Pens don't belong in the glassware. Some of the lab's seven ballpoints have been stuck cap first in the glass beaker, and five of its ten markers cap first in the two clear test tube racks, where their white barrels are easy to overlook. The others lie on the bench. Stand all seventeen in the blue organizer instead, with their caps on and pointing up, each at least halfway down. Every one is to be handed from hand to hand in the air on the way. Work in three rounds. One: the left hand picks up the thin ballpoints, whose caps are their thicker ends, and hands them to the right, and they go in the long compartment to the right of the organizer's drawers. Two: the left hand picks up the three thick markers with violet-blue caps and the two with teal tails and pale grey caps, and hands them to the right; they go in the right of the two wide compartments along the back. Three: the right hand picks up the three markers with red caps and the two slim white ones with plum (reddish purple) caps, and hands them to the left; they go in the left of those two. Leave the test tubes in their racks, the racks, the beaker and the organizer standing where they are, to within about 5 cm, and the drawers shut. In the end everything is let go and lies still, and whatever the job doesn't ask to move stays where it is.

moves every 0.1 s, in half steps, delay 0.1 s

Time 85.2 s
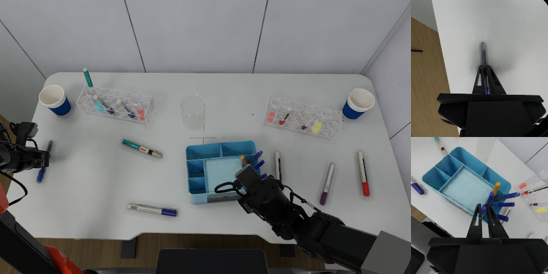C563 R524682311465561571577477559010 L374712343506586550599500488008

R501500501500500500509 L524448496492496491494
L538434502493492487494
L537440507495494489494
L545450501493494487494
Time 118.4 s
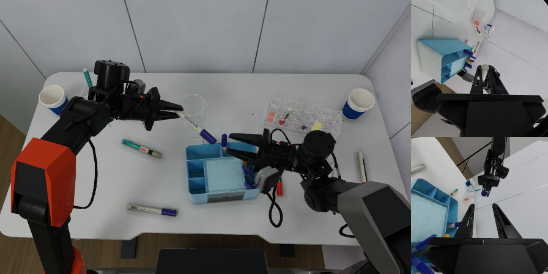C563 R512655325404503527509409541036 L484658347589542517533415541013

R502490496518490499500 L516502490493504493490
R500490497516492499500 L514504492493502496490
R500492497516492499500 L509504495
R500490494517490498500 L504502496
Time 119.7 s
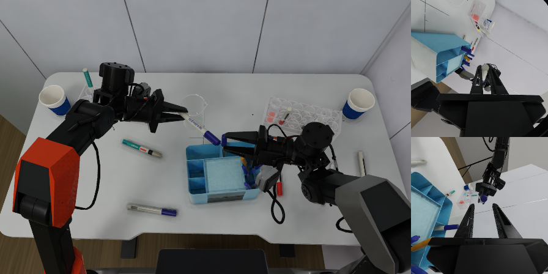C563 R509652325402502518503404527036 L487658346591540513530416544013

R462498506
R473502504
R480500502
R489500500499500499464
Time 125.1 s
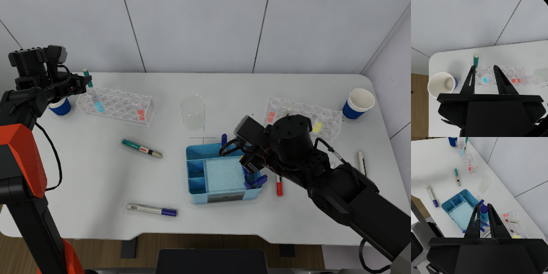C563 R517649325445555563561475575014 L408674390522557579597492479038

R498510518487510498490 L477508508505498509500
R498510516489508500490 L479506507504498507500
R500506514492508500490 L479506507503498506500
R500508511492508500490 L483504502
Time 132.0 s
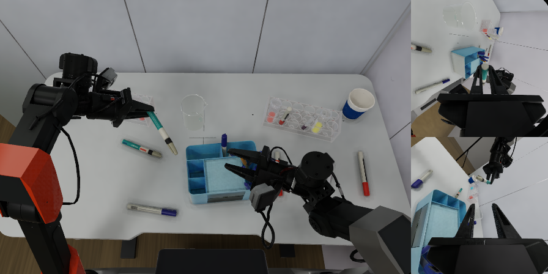C563 R511656316407508537512413548034 L468655345581555521553416514013

R493488490523482501500 L560508479476506481490
R494488494518486502500 L551510481481506485490
R496492498514490500500 L544512483483506488490
R496490496514490500500 L540510487485504487490
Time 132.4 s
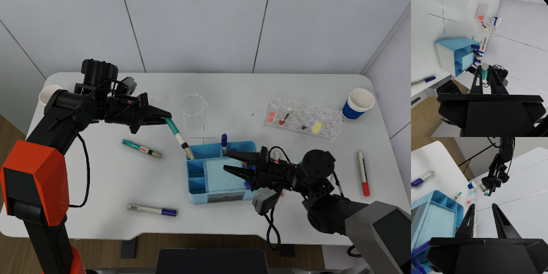C563 R510655314404504527507408538034 L478657341587548511544414524013

R496490496514492500500 L538510488486504488490
R497492497511492500500 L531508489487504493490
R497492497508494500500 L524506491490504493490
R499494501506496500500 L519504493493504493490
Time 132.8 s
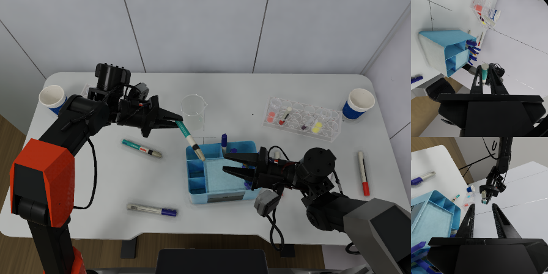C563 R509653313402502522505405531034 L485658340590542505539413531013

R497494500 L516506493492502494490
R499496501504498502500 L516504496493502496490
R499496499506498500500 L514504495493502496490
R499498499506496500500 L514504495493502496490
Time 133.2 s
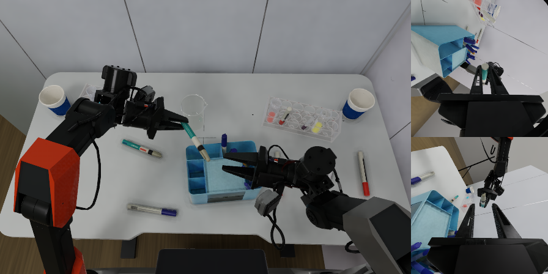C563 R509652313402501520504404528034 L488659339592539502536413535013

L511504495496502496490
L507502496
hold
R499496501
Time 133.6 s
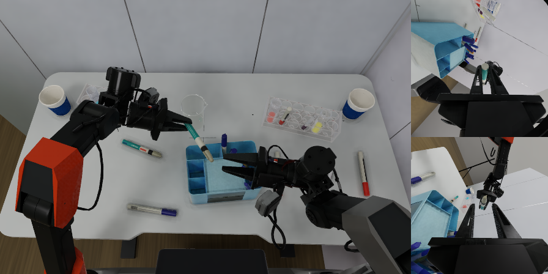C563 R509653312402501518504404526034 L490659338593538501535413536013

hold
hold
hold
hold
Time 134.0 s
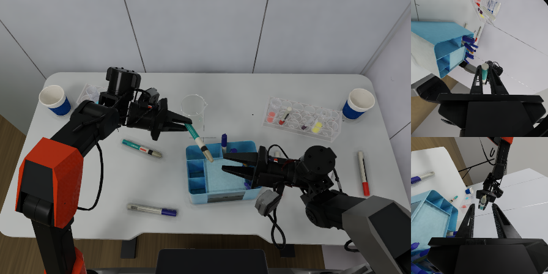C563 R509652312402501518504404526034 L490659338593537501535414536013

R493500504
R487498507
R471498511497498500500
R459498512496496498500
R457502510496496498500
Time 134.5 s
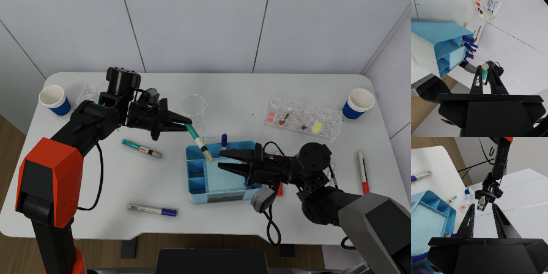C563 R505651314402501518504404526034 L490659338593537501534414537013

R463500508
R473502504
R480500500
R489502500497498500466
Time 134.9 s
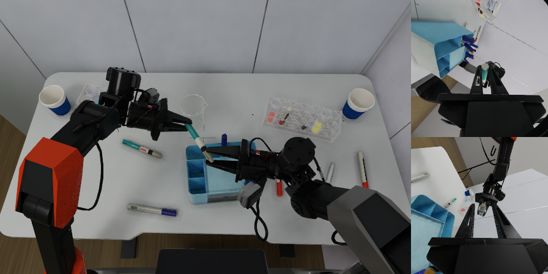C563 R499652316401501516503404527034 L490659338593537501534414537013

R496500498499498499466
R499502499499500499480
R500500500500500500488
R499500499499500501488
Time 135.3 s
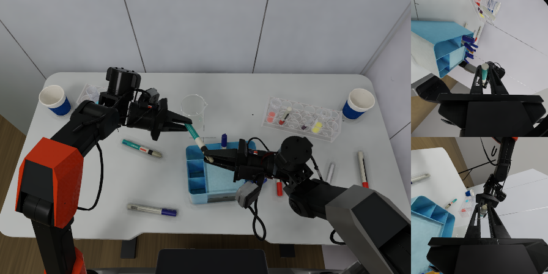C563 R498652316401502516503404528013 L490659338593537500534414537013

R499500499499500501488
L500502500500500500520
L500502500500500500520
L500500500500500500515
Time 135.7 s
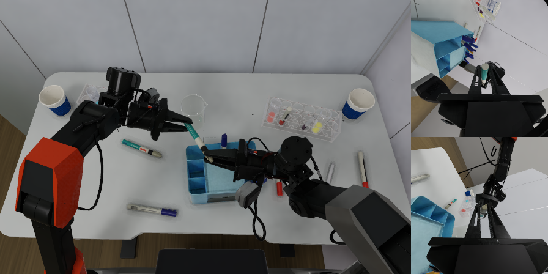C563 R498652316401502516503404528013 L490659338593537500534414537024

hold
hold
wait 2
L483492500
L466486499
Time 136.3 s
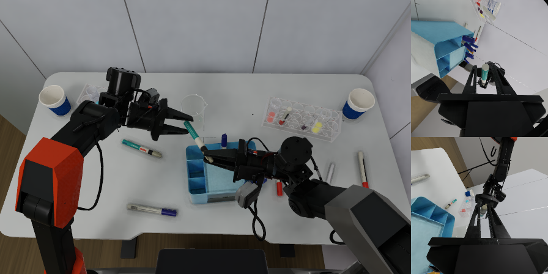C563 R498652316401501516503404528013 L490659338593537500535414537032

R501498501499500499490 L453488497514508500500
R501494501496502498490 L449496493527514499500
R506484503492504500490 L461506491528516501500
R508472503490506501490 L472516491528518503500
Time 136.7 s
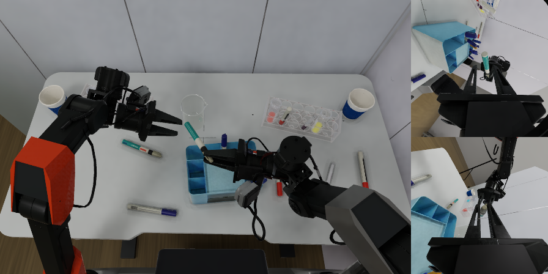C563 R498652316401503517502405531013 L482658335593538497537410521032

R510462504484508501490 L480518488528518503506
R513458507480510502490 L482520487528518503506
R515448510477512502490 L481522485530518505500
R520446512476514501490 L482522487528518506500
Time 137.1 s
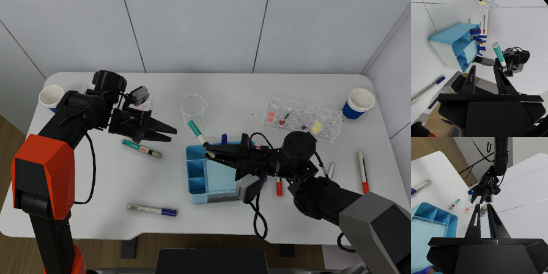C563 R499648317402505521504409542013 L479661332591540492540408498038

R521442513473516501490 L482522487530516508500
R522442515473516501490 L483522485530516508500
R524446516473514501490 L482522481530518508500
R525448518473514501490 L481522480530518508500
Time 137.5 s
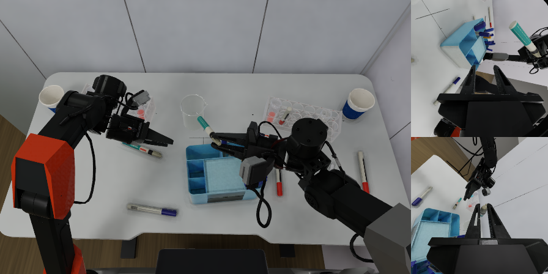C563 R503638320405512530510422562013 L476667328588547490542415468038

R531454521473516501490 L481522480528518509500
R532458522474516502490 L481522480529516511500
R536470523473516501490 L482524478529518511500
R536480523473514501490 L482524476529518513500
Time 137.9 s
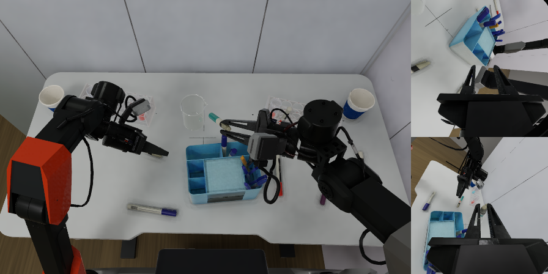C563 R508631323409519536517437576013 L472672325583555490541428444038

R535494525470514501490 L482524476528518515500
R531506526470516501490 L484524474528520515500
R523518525469516499490 L484524474528520515500
R522524523469514499490 L484526474526522516500
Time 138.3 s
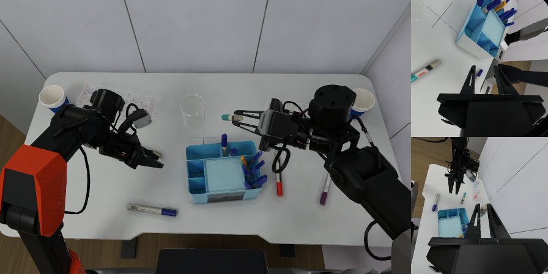C563 R514631328412527540526454585013 L469677321575565492539446425038

R519526523470514501490 L482526473525522518500
R519528523470514501490 L482528473524522519500
R518530522469514499490 L481528471524522519500
R518530524469516499490 L482528470521524519500
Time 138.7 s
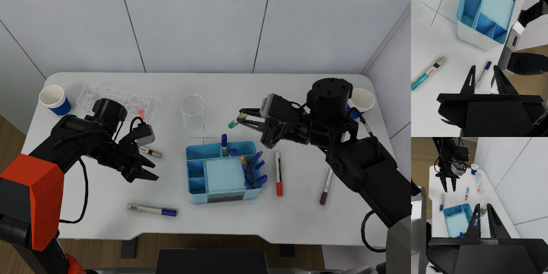C563 R518637332416535542534474590013 L465682316565576494531466411038

R519530526470516498490 L481528468519524520500
R519532523470514498490 L481530471518526522500
R518534524469514499490 L481530468516526523500
R516534523470514501490 L482530470515526522500
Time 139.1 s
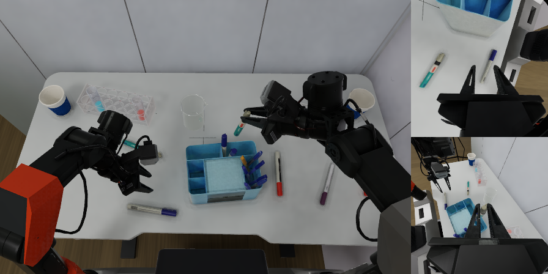C563 R521643336421545541543494590013 L461688311551586495518483403038

R514536523470514501490 L481530468514530520500
R512534519472514499490 L481528471511526520500
R510522513483510500490 L488518481507516513500
R505514509489506500490 L490514484507514510500
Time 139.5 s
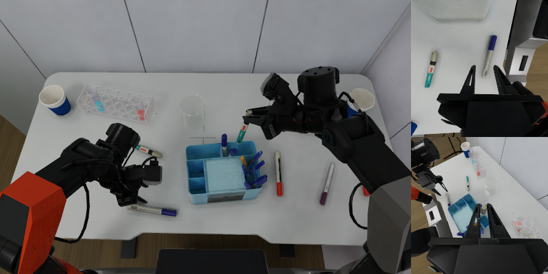C563 R523650340425553538551511585013 L458694306538592495502494400038

R506510506492504500490 L489514486507516510500
R504508507492504500490 L490514484504516510500
R504510504492504500490 L492512488503512509500
R504506504 L495510491503508506500
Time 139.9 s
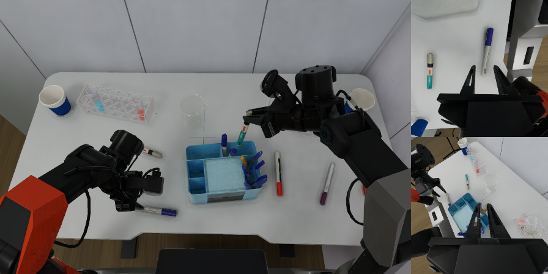C563 R523652341426555537554517583013 L456697303531595495492497400038

R503504503497502500490 L495510491503508506500
R503504503496502501490 L493510490504510507500
R503504503494502500490 L492510488504512507500
R504502502 L496506493501508504500
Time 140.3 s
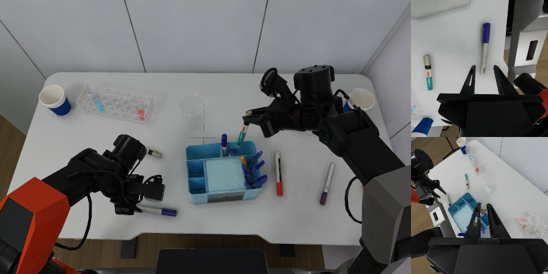C563 R523654341426556537555519582013 L455699301527596495486499401038

L497502497
hold
hold
hold
hold
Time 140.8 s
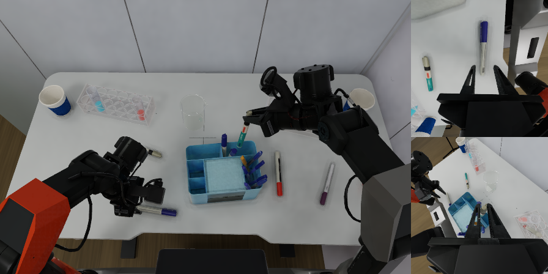C563 R524654341426557536555520581013 L454699301526596495484499401038

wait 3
R496510501 L500510500
R494520503500500497490 L501520501
R490544501496500493490 L504540499
R484564498495500489490 L506556497500502500500
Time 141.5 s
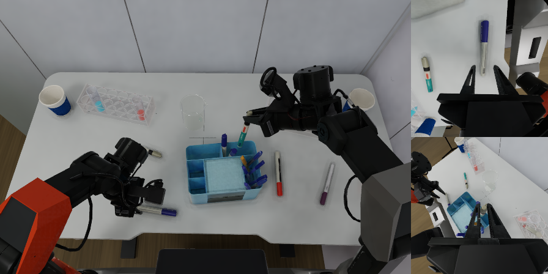C563 R524656342427558537556519581013 L455701301526596496483500401038

R482580495492500488490 L504556493
R483582494492498488490 L504548493
R489576494492498488490 L504534496
R489570494493498490490 L502526496
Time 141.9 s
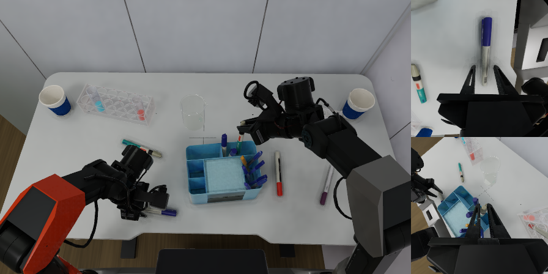C563 R521669342432564535558518579013 L456711301526596496482501402038

R492560494497498494490 L500514497499502501462
R495552491 L500506497499500501462
R499538493 L501502501500500500477
R499528493 L501502501500500500488
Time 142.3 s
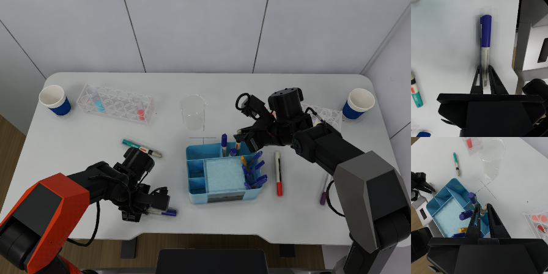C563 R520680342434567534558518579013 L456713301526597495482500402013

R499514496 L501502501500500500488
R499508496 L501504501500500500488
R497502497500500500514 L501486501
R499502499500500500512 L501470501500498497490
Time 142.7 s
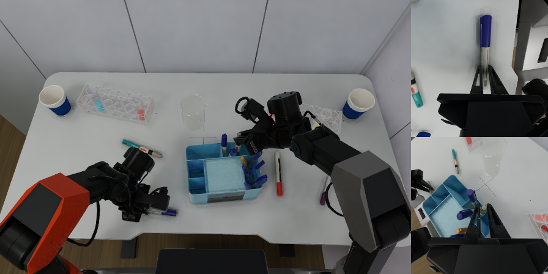C563 R520682341434567533558518579013 L456713300526597495482500402013

R497502497500500500509 L511446509500488486490
R497504497 L517430517501480477490
R499502499 L519426526501474472490
L519428529502472470490
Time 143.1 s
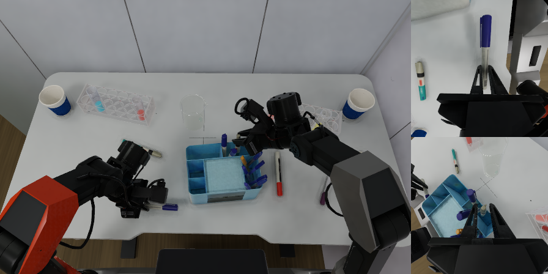C563 R520682341434567533558518579023 L458704302535594496490499400013

R507484496 L522432532501474472490
R513468493 L523432533499474470490
R507436487498502513500 L525436535499474470490
R499416484495504524500 L523436533501474472490
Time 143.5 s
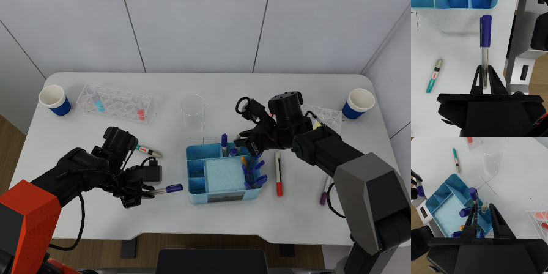C563 R521679339433567532558520579023 L463691307553585502508497400013

R479416484492506532500 L526436533502474470490
R462422484491508537500 L527434535502474470490
R451432483491506537513 L525436535502474470490
R441440479491504537513 L525434535502476470490
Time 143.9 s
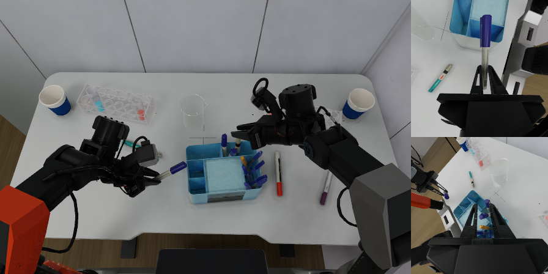C563 R516664337421553532556539573026 L469680313567573512526492404013

R438442479491504537508 L525434532502476470490
R438444476491504537500 L525434532502476470490
R438444476491504537500 L525436532501476472490
R438446476489504535500 L523438530501476472490
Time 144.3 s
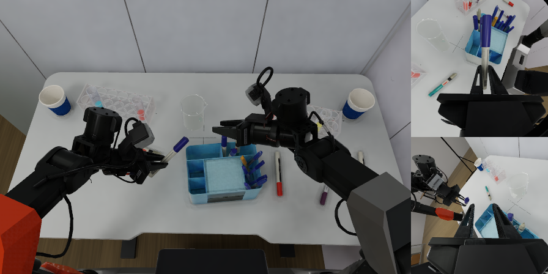C563 R504652333411533533546559566036 L474668320577559524541483410013

R450458482492502527500 L521448522502482479490
R462468486497500520500 L515460513503488483490
R482484492498500510500 L510478504502494490490
R493498496 L501490499
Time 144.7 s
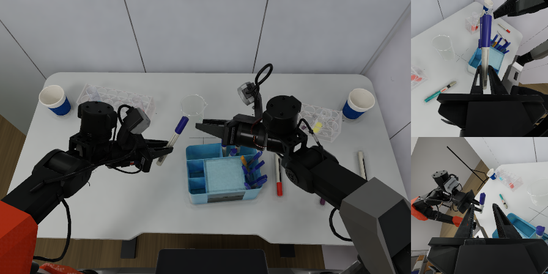C563 R495643330407518533536570562036 L478659325581547534549477416013

L499496496
L499496496
L499496496
L500496497
L500496497
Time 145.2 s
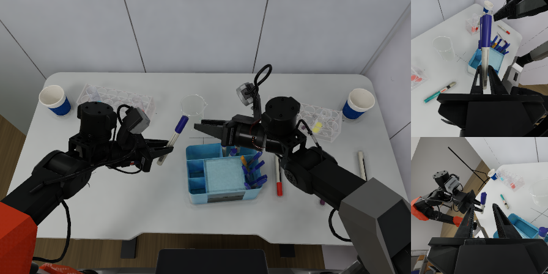C563 R495643330407517533535570562036 L478659325581547534549477416013

hold
hold
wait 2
R491502503
R483502505
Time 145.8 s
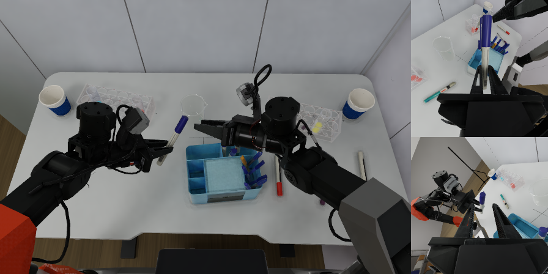C563 R495643330407518533536570562036 L478659325582546535549477416013

R469506511
R457506513
R457506513
R462506512
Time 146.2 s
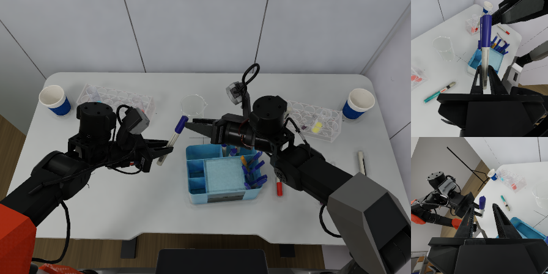C563 R489645332408518534536570562036 L478659325582546535549477416013

R473502509
R481500507
R491498503500498500464
R496496501500498500464
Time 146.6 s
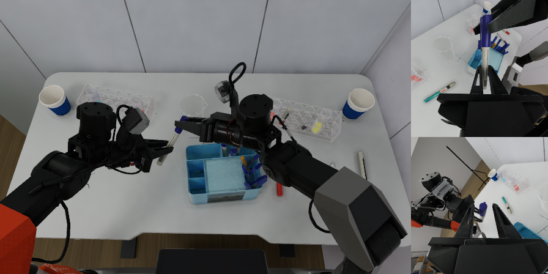C563 R484646334407518533536570562029 L478659325582546535549477416013

R499496501500500500478
R501496501500500500486
R500496500501500501487
R500496500501500501487
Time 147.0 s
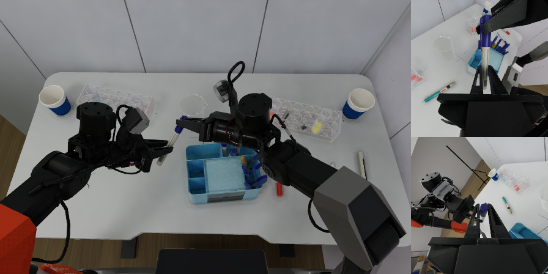C563 R484646334407518533536570562014 L478659325581547535549477416013

L499500501500500500520
L499500501500500500520
L499500501500500500515
hold
hold
